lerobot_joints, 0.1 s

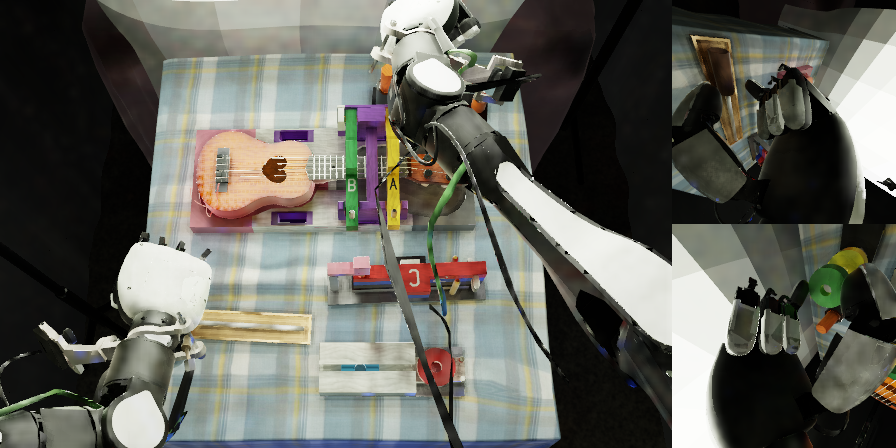R joints -12 -102 112 -62 -34 -23, 639 -116 83, 1 -2 -100, -100 -6 -1, 40, tips 41 107 71, 45 45 84, 26 79 3, 39 82 -12, 57 74 -22. L joints 47 -51 29 106 62 -41, 339 215 39, -1 0 -100, 100 -9 -1, 33, tips 23 -102 81, 24 -46 86, 19 -76 14, 35 -76 4, 52 -75 -7. Camera 151 -9 869, 34 3 -94, 1 -100 -3
{"right_j1.pos": -12.0, "right_j2.pos": -101.7, "right_j3.pos": 111.9, "right_j4.pos": -62.1, "right_j5.pos": -34.5, "right_j6.pos": -22.7, "right_grip.pos": 43, "right_thumb_x.pos": 40.6, "right_thumb_y.pos": 107.0, "right_thumb_z.pos": 71.0, "right_index_x.pos": 44.7, "right_index_y.pos": 45.0, "right_index_z.pos": 83.5, "right_middle_x.pos": 25.8, "right_middle_y.pos": 79.3, "right_middle_z.pos": 3.4, "right_ring_x.pos": 39.1, "right_ring_y.pos": 81.9, "right_ring_z.pos": -12.1, "right_little_x.pos": 56.7, "right_little_y.pos": 73.7, "right_little_z.pos": -21.6, "left_j1.pos": 47.5, "left_j2.pos": -51.0, "left_j3.pos": 28.9, "left_j4.pos": 106.2, "left_j5.pos": 62.5, "left_j6.pos": -41.4, "left_grip.pos": 35, "left_thumb_x.pos": 23.0, "left_thumb_y.pos": -101.5, "left_thumb_z.pos": 80.7, "left_index_x.pos": 23.6, "left_index_y.pos": -46.3, "left_index_z.pos": 86.1, "left_middle_x.pos": 18.7, "left_middle_y.pos": -76.0, "left_middle_z.pos": 14.2, "left_ring_x.pos": 35.1, "left_ring_y.pos": -75.6, "left_ring_z.pos": 3.6, "left_little_x.pos": 51.8, "left_little_y.pos": -74.8, "left_little_z.pos": -7.0}

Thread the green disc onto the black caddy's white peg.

{"right_j1.pos": -12.6, "right_j2.pos": -102.2, "right_j3.pos": 112.7, "right_j4.pos": -62.8, "right_j5.pos": -33.9, "right_j6.pos": -22.2, "right_grip.pos": 0, "right_thumb_x.pos": 40.6, "right_thumb_y.pos": 107.2, "right_thumb_z.pos": 71.1, "right_index_x.pos": 44.7, "right_index_y.pos": 44.9, "right_index_z.pos": 83.6, "right_middle_x.pos": 25.8, "right_middle_y.pos": 79.3, "right_middle_z.pos": 3.4, "right_ring_x.pos": 39.1, "right_ring_y.pos": 81.9, "right_ring_z.pos": -12.1, "right_little_x.pos": 56.7, "right_little_y.pos": 73.7, "right_little_z.pos": -21.6, "left_j1.pos": 47.5, "left_j2.pos": -51.0, "left_j3.pos": 28.9, "left_j4.pos": 106.2, "left_j5.pos": 62.5, "left_j6.pos": -41.4, "left_grip.pos": 32, "left_thumb_x.pos": 23.0, "left_thumb_y.pos": -101.6, "left_thumb_z.pos": 80.7, "left_index_x.pos": 23.6, "left_index_y.pos": -46.2, "left_index_z.pos": 86.2, "left_middle_x.pos": 18.7, "left_middle_y.pos": -76.0, "left_middle_z.pos": 14.2, "left_ring_x.pos": 35.1, "left_ring_y.pos": -75.6, "left_ring_z.pos": 3.6, "left_little_x.pos": 51.8, "left_little_y.pos": -74.8, "left_little_z.pos": -7.0}
